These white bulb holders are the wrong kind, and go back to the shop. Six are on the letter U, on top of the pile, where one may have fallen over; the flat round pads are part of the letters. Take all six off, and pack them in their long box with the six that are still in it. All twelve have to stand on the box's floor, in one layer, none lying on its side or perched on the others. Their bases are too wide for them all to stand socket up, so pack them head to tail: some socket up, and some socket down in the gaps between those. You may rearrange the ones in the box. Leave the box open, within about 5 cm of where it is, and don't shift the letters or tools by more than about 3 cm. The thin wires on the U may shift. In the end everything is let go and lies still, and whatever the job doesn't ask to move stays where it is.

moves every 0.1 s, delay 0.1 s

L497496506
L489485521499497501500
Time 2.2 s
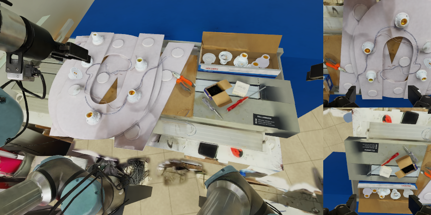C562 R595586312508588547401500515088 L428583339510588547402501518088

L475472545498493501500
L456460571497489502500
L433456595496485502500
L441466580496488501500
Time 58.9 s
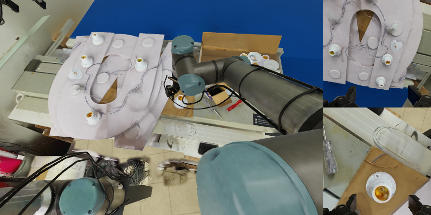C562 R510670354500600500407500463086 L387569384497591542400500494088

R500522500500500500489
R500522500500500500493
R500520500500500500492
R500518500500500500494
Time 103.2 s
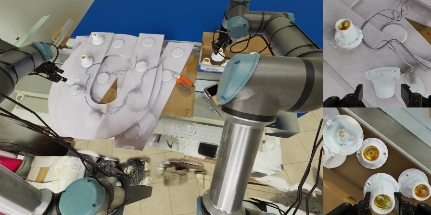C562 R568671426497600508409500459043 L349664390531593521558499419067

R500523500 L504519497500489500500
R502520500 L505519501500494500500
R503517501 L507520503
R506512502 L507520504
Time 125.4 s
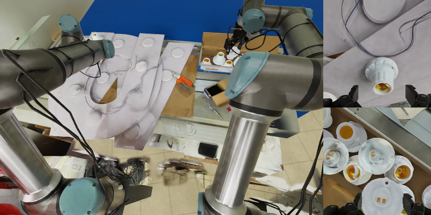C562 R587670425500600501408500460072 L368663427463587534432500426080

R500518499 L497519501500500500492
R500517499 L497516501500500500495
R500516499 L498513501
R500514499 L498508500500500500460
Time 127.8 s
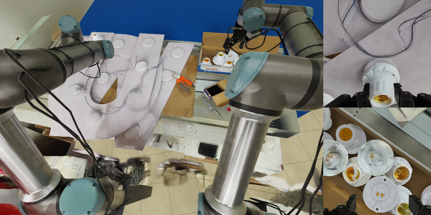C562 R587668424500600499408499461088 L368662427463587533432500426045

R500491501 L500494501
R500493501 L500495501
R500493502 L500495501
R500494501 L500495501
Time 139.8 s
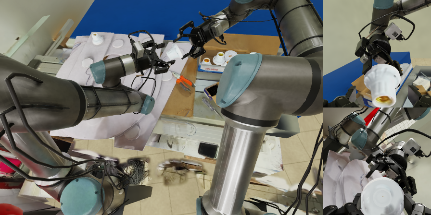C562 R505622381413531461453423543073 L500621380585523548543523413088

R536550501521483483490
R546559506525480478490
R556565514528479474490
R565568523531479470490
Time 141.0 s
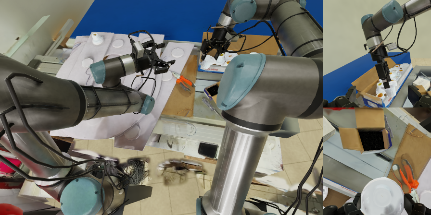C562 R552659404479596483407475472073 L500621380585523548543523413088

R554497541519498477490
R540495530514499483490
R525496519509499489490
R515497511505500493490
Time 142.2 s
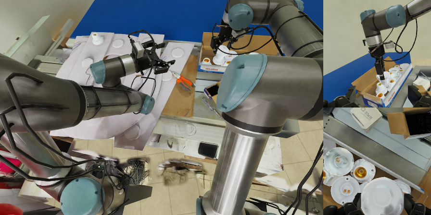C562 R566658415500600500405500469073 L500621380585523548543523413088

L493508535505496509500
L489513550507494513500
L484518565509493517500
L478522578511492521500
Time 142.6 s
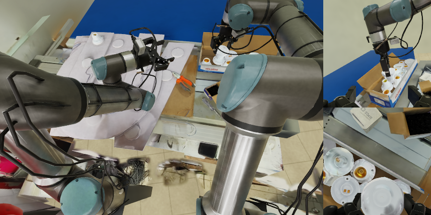C562 R566658415500600500405500469073 L499623389581527552544531416088

L471526589512491525500
L463529597512491529500
L454532603512492533500
L445535607512493537500
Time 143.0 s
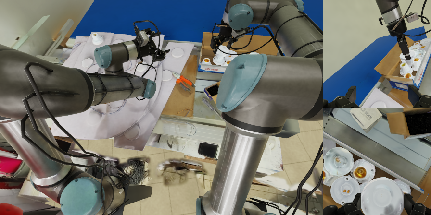C562 R566658415500600500405500469073 L492629410570537561542548423088

L435537609511494541500
L447529583508496533500
L440530582506497535500
L432531580505499537500
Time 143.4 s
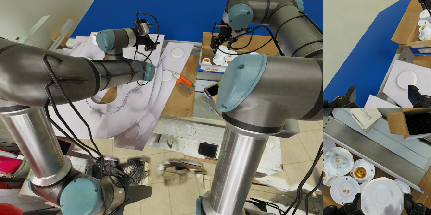C562 R566658415500600500405500469073 L478637434553551568528565430088

L419534584503500542500
L406536585502502547500
L424529565500502537500
L417528560498504539500
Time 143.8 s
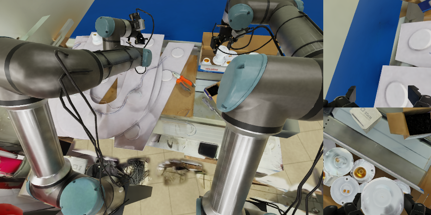C562 R566658415500600500405500469073 L459644454533564570504573432088

L411528555495506540500
L400528553493508543500
L390528550490510545500
L385526543487511545500
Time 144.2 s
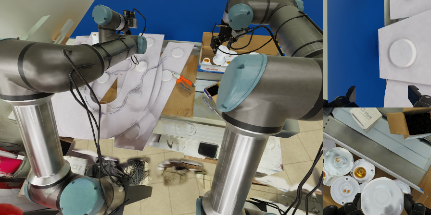C562 R566658415500600500405500468073 L438650467514574566477567430088

L384524535485513544500
L386521527483514542500
L391517519481514539500
L397514512481514536500
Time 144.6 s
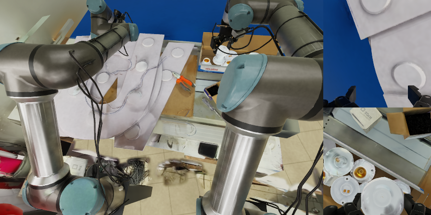C562 R566658415500600500405500468073 L411656475491582556448544427088

L405511506480514532500
L414509502481513528500
L424507498482512523500
L436505497484510519500
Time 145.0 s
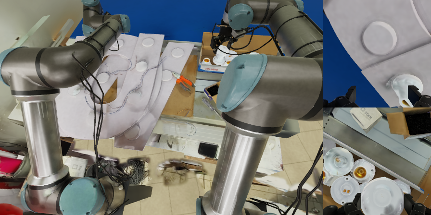C562 R566658415500600500405500468073 L389658477475586545432517429088

L449504496487508515500
L463503496491506511500
L476503497494504507500
L486502498496502504500
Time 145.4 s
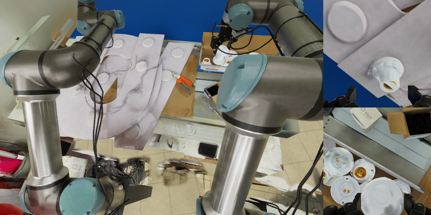C562 R566658415500600500405500468073 L378658476467586538426502432088

L492502499
L496502500
L498502500
L498502500
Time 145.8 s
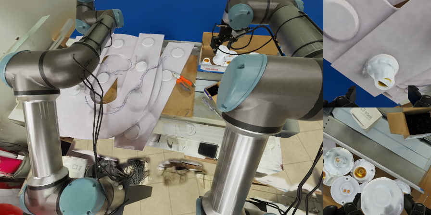C562 R566658415500600500405500468073 L377658476466587537426500433088

L499502500
hold
hold
hold
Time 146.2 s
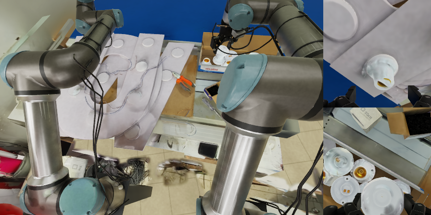C562 R566658415500600500405500468073 L376659476466587536426499433088

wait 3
R500504500
R500508499
R500513499
R500518499
R500521499
R500522499
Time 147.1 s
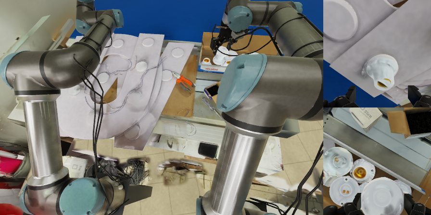C562 R566660415500600500405500468073 L376659476466587536426499433088

R500523499
R500524499
R500524499 L499503500
R500525499 L499506500
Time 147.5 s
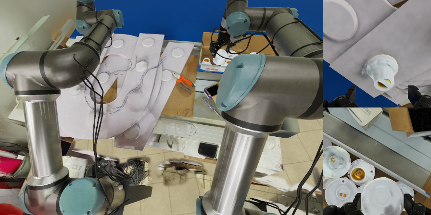C562 R566665415500600500405500469073 L376659476466587536426499433088

R500524499 L498511500501500500492
R500523500 L497516499500500500492
R500521500 L496520499500500500487
R500519500 L496522499500500500487
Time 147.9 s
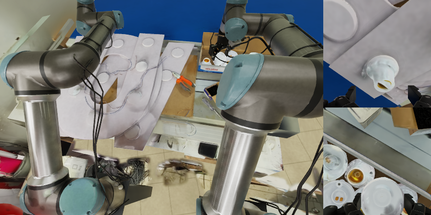C562 R566670415500600500405500469073 L376661476466587537426500433081

R500517499 L496521499500500500491
R500515499 L497520499500500500492
R500514499 L497517499500500500495
R500513499 L498514499
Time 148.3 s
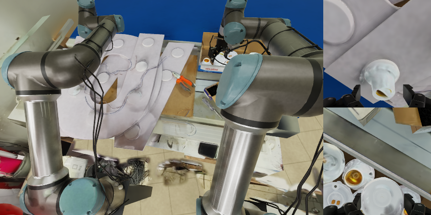C562 R566674415500600500405500469073 L375665476466586537426500433072

R500512499 L498510500499500500460
R500510499 L498506500499500500460
R500508499499500501514 L499504500499500500460
R500506500 L499502500500500500460
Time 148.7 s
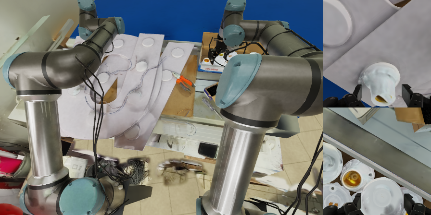C562 R566676414500600500405500469073 L375667476466587537426500433056

R500505500 L499501500500500500460
R499503500 L499502500500500500460
L499502500500500500460
R499501500500500500492 L499502500500500500460
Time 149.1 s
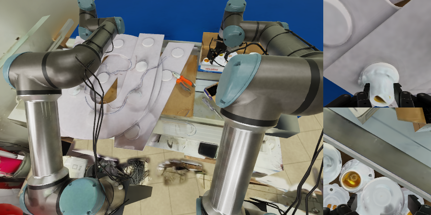C562 R566677414500600500405500469087 L375667476466587537426500433044

R500498500500500500491 L500499500
R500495500500500500491 L500497499
R500490500500500500491 L500494499
R500486500500500500495 L500491499
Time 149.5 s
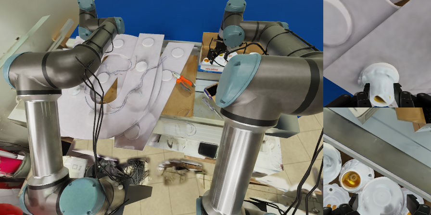C562 R566677414500600499405499469078 L375667476466586537426500433044

R500482500 L500488499
R500479500 L500485500
R500477500501500500511 L500482501
R500475500501500500511 L500481501
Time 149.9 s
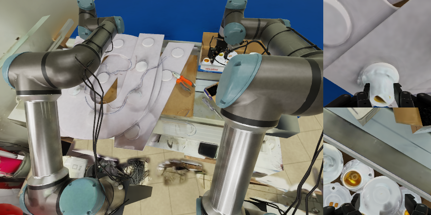C562 R566674414499600499405499469078 L375666476466587537426499433044

R500476500501500500511 L500481501
R500476500501500500511 L500481501
R500482500501500499506 L501484501
R500487501 L501487501
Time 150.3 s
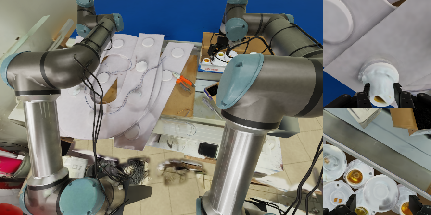C562 R566669414499600499405499469088 L375663476466587537426499433044

R500491501 L501490501
R500493501 L501492500
R500495500 L501493500
R500495500 L501496500
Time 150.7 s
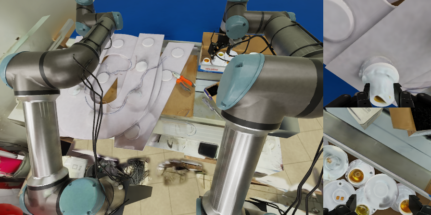C562 R566667414500600500405500469088 L375661476466587537426500433044

R500496500 L500498500
R500498500
hold
hold
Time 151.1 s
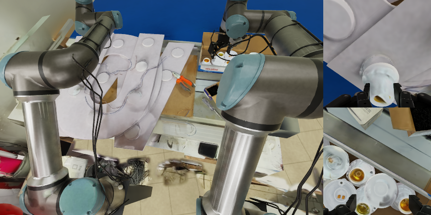C562 R566666414500600500405500469088 L375660476466587537426500433044

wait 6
L502501500
L508501501502499498490
L517501502504497495490
L530500503507495491490
L543497504511493487490
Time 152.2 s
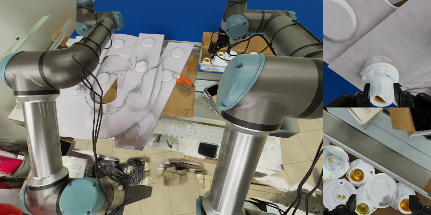C562 R566666414500600500405500469088 L377661476468587538427502432044

L556493504514491483490
L568491502516489479490
L579489499518488475490
L589487495519487471490
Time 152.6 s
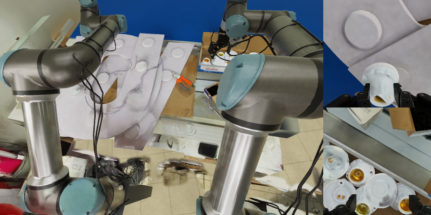C562 R566667414500600500405500469088 L390660477477586546434521428044

L598484490519486467490
L605481484519486463490
L611478476517486459490
L615474467516487456490
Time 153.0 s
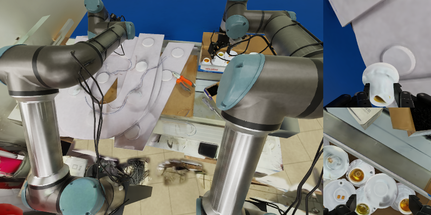C562 R566667414500600500405500469088 L414657474494581558452548427044

L618471457514488453490
L618467447511489451490
L590473456507493462490
L588471448505494461490
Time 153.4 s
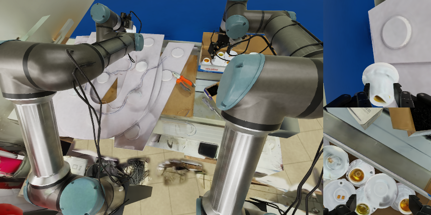C562 R566667414500600500405500469088 L442651465517572567483569430044

L587469439503496460490
L592465426501497456490
L594461414498498453490
L572468430498499463490
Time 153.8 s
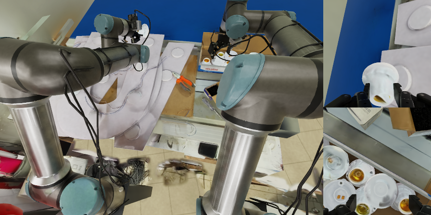C562 R566667414500600500405500469088 L462644450537561570509572432044

L568467423496501463490
L564466417494503464490
L563464406492504462490
L561463397490506462490
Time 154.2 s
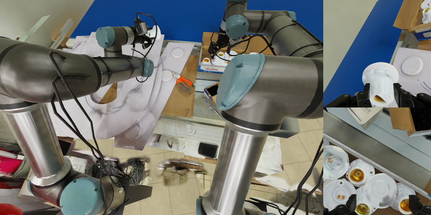C562 R566667414500600500405500469088 L479637431555549567530563429044

L556463393488507463490
L548465394487508465490
L541467398487509468490
L533470405487509472490
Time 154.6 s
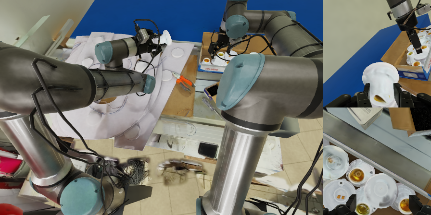C562 R566667414500600500405500469088 L492629406572536560543545422044

L526474415488509476490
L519478427490508481490
L514482441492507485490
L509487457494505489490
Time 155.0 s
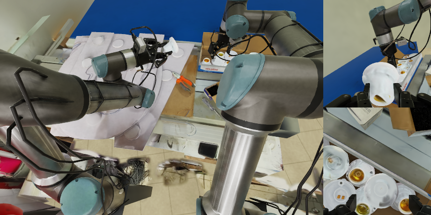C562 R566667414500600500405500469088 L498623387582526551544529415044

L506491472496504493490
L504494484498502496490
L502496491
L501497496
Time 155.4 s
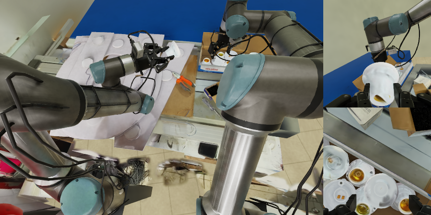C562 R566667414500600500405500469088 L500622380584523548543523413044

L501498498
L501498499
L500498499
hold
hold
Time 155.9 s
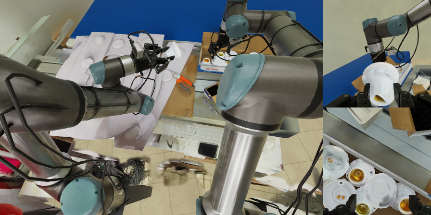C562 R566667414500600500405500469088 L500621380585523548543523413044

R498500499499500501500
R493500494497500504500
R484501488494500507500
R474501480490500512500
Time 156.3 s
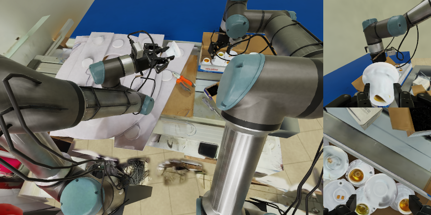C562 R565666414499600499405498469088 L500621380585523548543523413044

R463499472486501517500
R453496464482502521500
R444491457479503525500
R436483451476505529500
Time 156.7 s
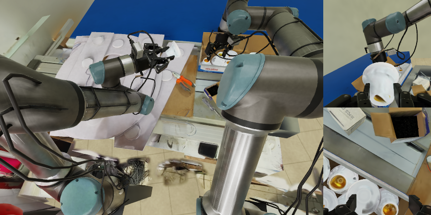C562 R556666407484598487406481471088 L500621380585523548543523413044

R431473448474507531500
R427462447472510533500
R426452449471512534500
R427442454470515534500
